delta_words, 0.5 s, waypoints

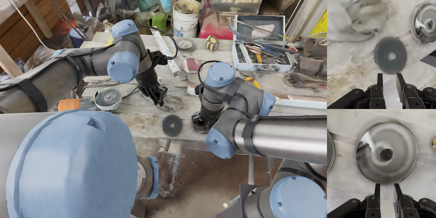R 136 714 378, 0 100 0, 99 0 13, 21. L -55 631 448, 26 95 -17, 80 -31 -52, 21. Camera 764, -5 83 55, 100 6 0

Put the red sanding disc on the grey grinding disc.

R left 1 up 6 near 1 tipaway 0 open 1 L right 0 open 1
